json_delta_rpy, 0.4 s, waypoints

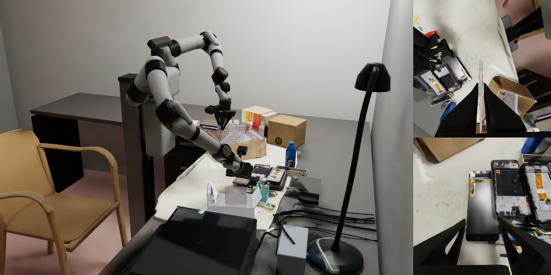R 410 -34 50, 1 69 -72, 100 -1 1, 67. L 278 65 236, -7 -16 -98, -89 46 -1, 10. Camera 832 -1654 846, -32 88 -34, 94 34 0

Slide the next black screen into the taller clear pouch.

{"right": {"position": {"x": -1.6, "y": -10.5, "z": 5.2}, "rotation": {"roll": 0.2, "pitch": 0.8, "yaw": -0.2}, "grip": 0.99}, "left": {"position": {"x": -0.2, "y": 0.8, "z": -0.7}, "rotation": {"roll": -0.3, "pitch": 0.0, "yaw": -0.2}, "grip": 0.00}}
